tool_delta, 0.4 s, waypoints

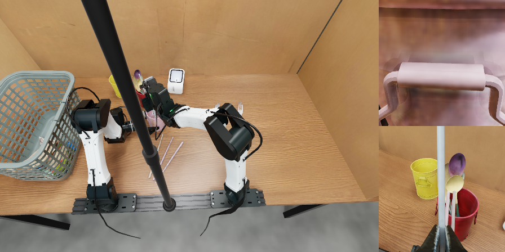R -181 640 592, -53 32 78, 82 -1 57, 4. L -171 817 564, 92 14 36, 37 -2 -93, 88. Camera 852, 1 84 55, 100 -1 0

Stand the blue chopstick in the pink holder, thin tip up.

R454502505498495501496 L500500500500500500494
